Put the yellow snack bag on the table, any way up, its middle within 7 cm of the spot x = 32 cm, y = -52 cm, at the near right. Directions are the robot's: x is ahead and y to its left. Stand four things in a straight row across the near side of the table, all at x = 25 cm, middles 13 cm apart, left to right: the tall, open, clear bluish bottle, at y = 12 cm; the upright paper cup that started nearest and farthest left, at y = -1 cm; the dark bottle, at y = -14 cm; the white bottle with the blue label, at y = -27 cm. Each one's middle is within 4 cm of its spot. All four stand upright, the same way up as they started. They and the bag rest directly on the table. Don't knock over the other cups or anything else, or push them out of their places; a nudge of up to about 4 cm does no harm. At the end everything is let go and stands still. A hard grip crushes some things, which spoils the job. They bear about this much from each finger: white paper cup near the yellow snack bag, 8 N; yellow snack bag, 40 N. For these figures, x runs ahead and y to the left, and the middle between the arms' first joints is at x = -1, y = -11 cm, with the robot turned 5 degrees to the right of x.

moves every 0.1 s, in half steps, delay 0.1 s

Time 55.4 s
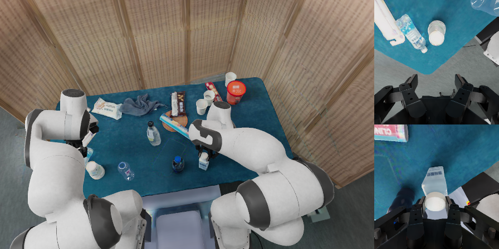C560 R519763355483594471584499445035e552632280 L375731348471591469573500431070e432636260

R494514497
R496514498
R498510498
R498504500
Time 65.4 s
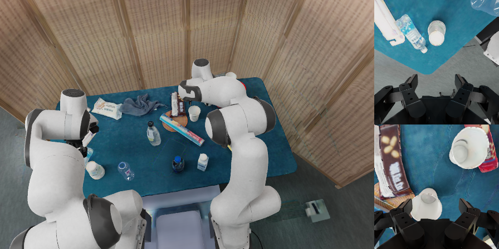C560 R516772440501600498600499493085e539651340 L375731348471591469573500431070e432636260

R483504486504482502500
R487506490504484502500
R487508492506484503500
R487508492506486501500
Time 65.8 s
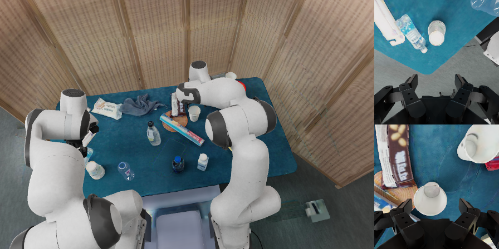C560 R514772436501600497600499502085e539649338 L375731348471591469573500431070e432636260

R487508494506486501500
R487508494504486500500
R487506494504486502500
R490504499506490503500
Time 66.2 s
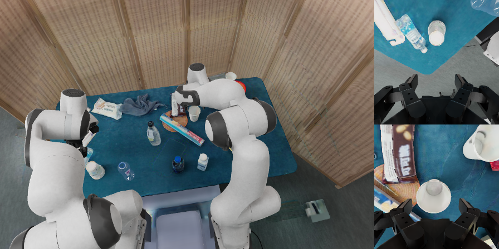C560 R512773434501600497600499508085e539649338 L375731348471591469573500431070e432636260

R494502503506492503500
R497502506506496503500
R499500508506496503500
R499500510
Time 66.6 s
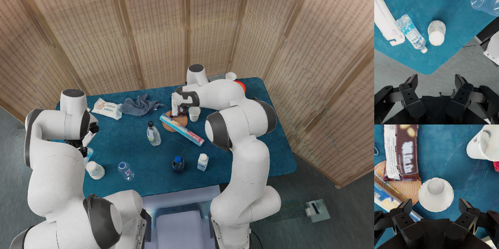C560 R511773433501600498599500511085e538648337 L375731348471591469573500431070e432636260

R499500510
R499502506
hold
hold
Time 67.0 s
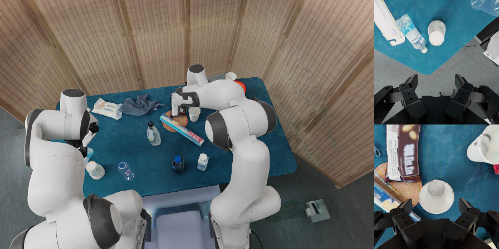C560 R511773434500600500599500512085e538648337 L375731348471591469573500431070e432636260

hold
hold
hold
hold
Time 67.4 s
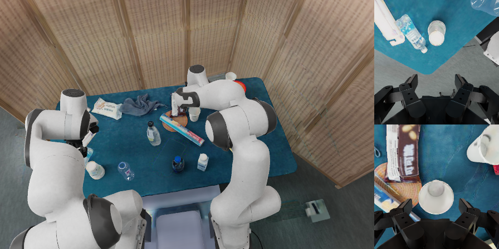C560 R511774434500600500599500512085e539648337 L375731348471591469573500431070e432636260

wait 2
R500508504
R501516508
R501516508
R501514508
R499514508
R499514510
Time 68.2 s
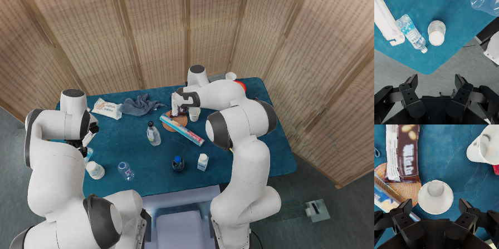C560 R511774434500600500599500512085e539649338 L375731348471591469573500431070e432636260

R499522508
R499530508
R499536508
R499538508
R499542508
R499544508
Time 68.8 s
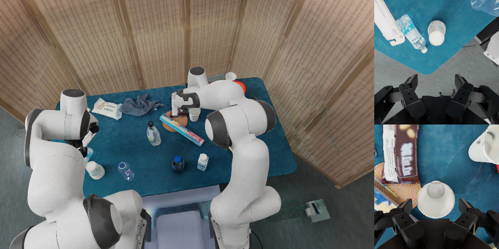C560 R511777434499600500599501512085e539650339 L375731348471591469573500431070e432636260

R499546508
R501548508
R501548508
R501548508
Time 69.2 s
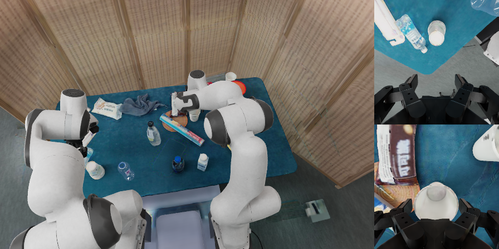C560 R511783434499600500599501512085e538652342 L375731348471591469573500431070e432636260

R501536508
R503524510
R503514510
R503508512
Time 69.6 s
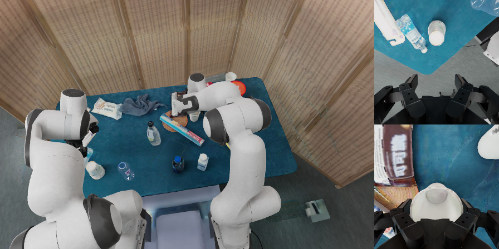C560 R511788434499600500599501512085e538654344 L375731348471591469573500431070e432636260

R503506512
R503506512
R503506510500502498481
R501506510498502498481
R501506510498502498482
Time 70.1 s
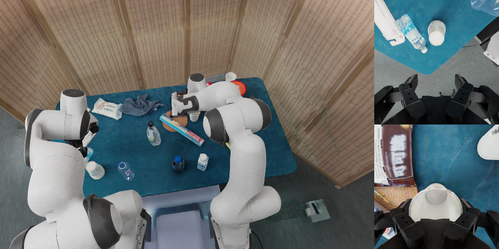C560 R511788434499600500599501513077e538654344 L375731348471591469573500431070e432636260

R499504508
R500504502
R500506496
R501508492
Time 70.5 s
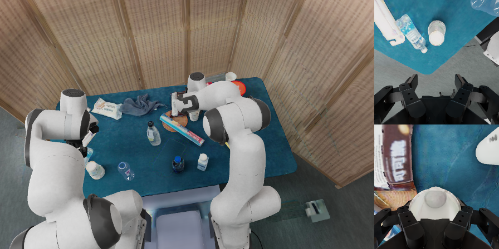C560 R511788436499600501599501512066e538655345 L375731348471591469573500431070e432636260

R499506492
R499506494
R499506494
R499506494
R499490494
R498474496
R498460496
R498446496
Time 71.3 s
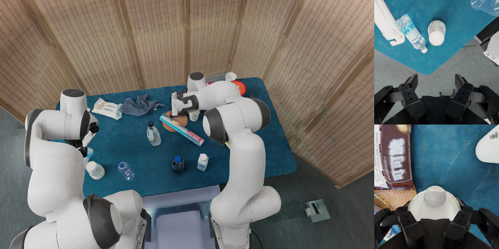C560 R511788436500600499599500512066e538655345 L375731348471591469573500431070e432636260

R498448496
R499454492
R499464490
R497472488
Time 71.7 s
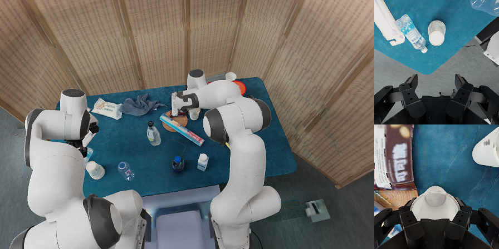C560 R511784437500600499599500512066e538654344 L375731348471591469573500431070e432636260

R498474486
R498476486
R497476488
R497482488
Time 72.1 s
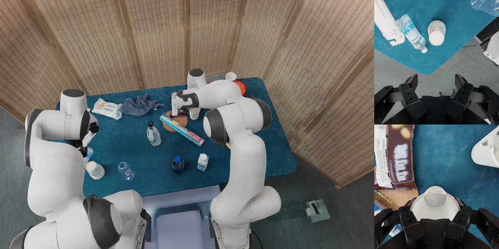C560 R511783437500600499599500512066e538654344 L375731348471591469573500431070e432636260

R499490488
R499498488
R501504492
R500506496
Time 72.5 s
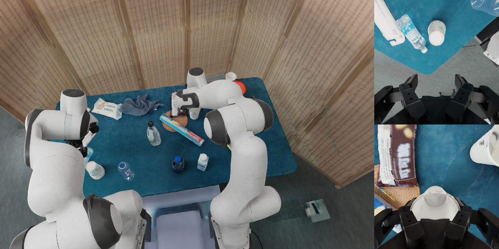C560 R511780435501600499599500512066e538652342 L375731348471591469573500431070e432636260

R498504502
R497502506
R497500506
R497500508
R497500508
R497500508
R497500506
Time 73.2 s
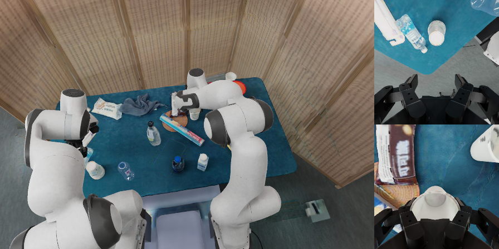C560 R511781435501600499599500512066e538652341 L375731348471591469573500431070e432636260

R498502504
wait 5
R500464502
R500424502
R498388498
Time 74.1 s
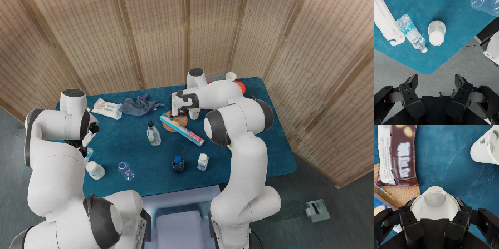C560 R511780436500600500599500512066e538651341 L375731348471591469573500431070e432636260

R499362490
R490358469
R482364450
R470398430496504500500
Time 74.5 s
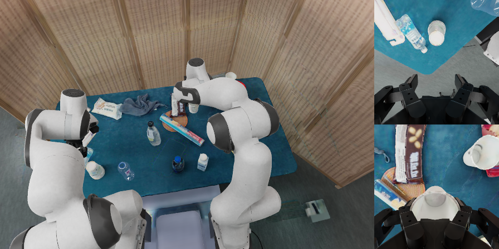C560 R509762436500600501599500512066e539646333 L375731348471591469573500431070e432636260

R464430413496508500500
R463456405496510498500
R462478397494512497500
R460488393494512497500
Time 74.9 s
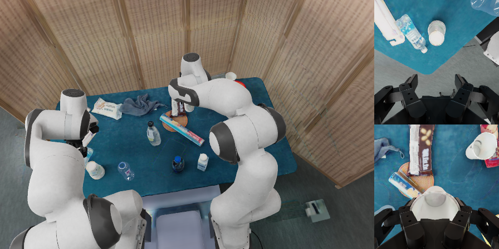C560 R502750428499600502600501508066e540640324 L375731348471591469573500431070e432636260

R462494395496512498500
R462494397496512500500
R462494397498514500500
R463494403500512500500
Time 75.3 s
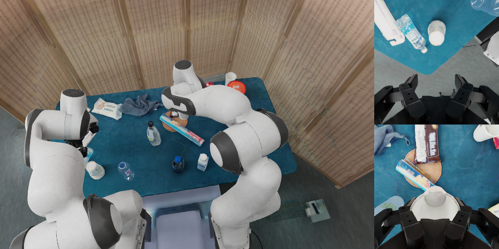C560 R494750415500600500600500502066e539637316 L375731348471591469573500431070e432636260

R463494405502512500500
R461494403502512500500
R460496407502512500500
R461496405502512500500
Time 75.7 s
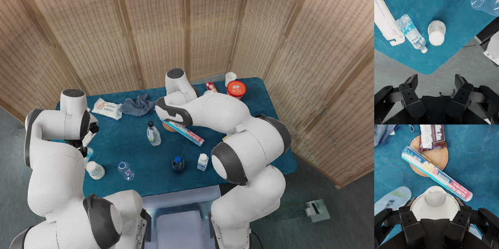C560 R487749403500600499600500495066e539635309 L375731348471591469573500431070e432636260

R461496405502512500500
R462496409502512500500
R462494409502514500500
R462494409502514500500
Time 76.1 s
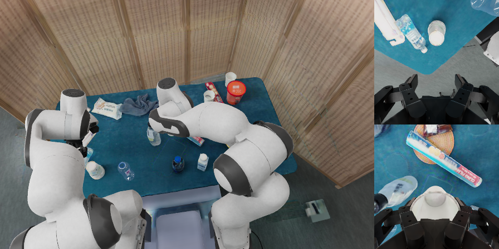C560 R479749391500600499599500489066e539633303 L375731348471591469573500431070e432636260

R464496411502512500500
R462496409502512500500
R462496409502512500500
R464496413502512500500
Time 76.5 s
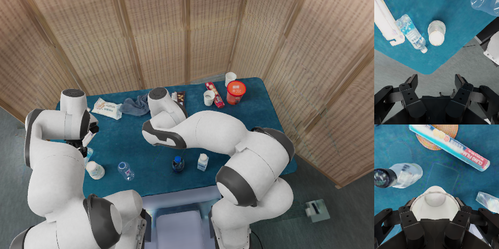C560 R471749378500600499598500483066e539633297 L375731348471591469573500431070e432636260

R462496413502512500500
R462498411502512500500
R464498415502512500500
R465510415502512500500
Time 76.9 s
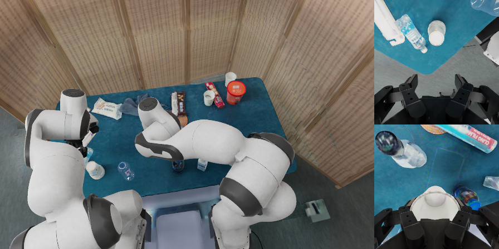C560 R463749366500600499597499476066e539632293 L375731348471591469573500431070e432636260

R465520417502512500500
R472524428502512500500
R479538439502508500500
R484552448
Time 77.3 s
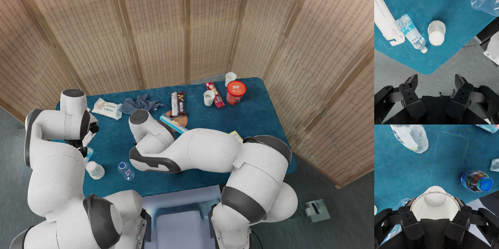C560 R456752355501600500596499471066e538632291 L375731348471591469573500431070e432636260

R488568460
R491582471
R496592483
R501596494
